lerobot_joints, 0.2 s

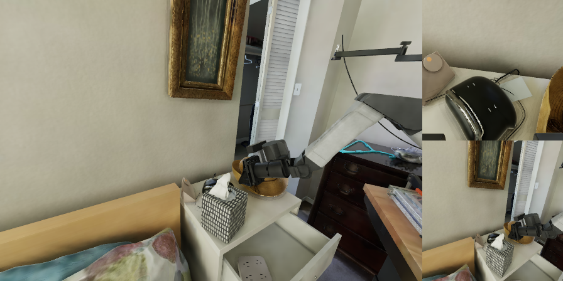R joints -2 139 78 34 17 8, 582 -59 108, 85 -31 -43, -34 -94 1, 23. Camera 441 535 482, 42 -85 -33, -89 -46 5
{"j1.pos": -1.6, "j2.pos": 138.5, "j3.pos": 77.8, "j4.pos": 34.2, "j5.pos": 16.6, "j6.pos": 7.6, "grip.pos": 31}

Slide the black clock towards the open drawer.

{"j1.pos": -2.0, "j2.pos": 139.7, "j3.pos": 79.6, "j4.pos": 36.3, "j5.pos": 13.8, "j6.pos": 5.5, "grip.pos": 32}
